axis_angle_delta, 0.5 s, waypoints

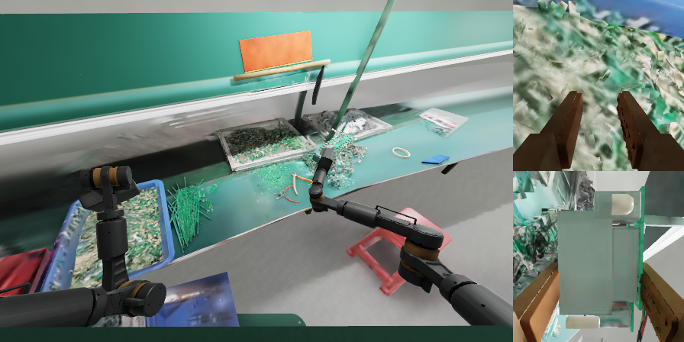R 776 -349 138, 90 -44 -7, 5 -5 100, 39. L 522 518 103, 39 34 -86, 65 -76 -1, 20. Base. Camera 103 -1 661, 73 0 -69, 0 -100 0

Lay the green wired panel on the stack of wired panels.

right position: 0.1 0.1 -0.9; rotation: 0.55 0.84 -0.03 1.2; gripper: 0.0
left position: 0.0 0.0 0.0; rotation: -0.31 -0.06 0.95 0.1; gripper: 2.0
base: 0.0 0.0 0.0
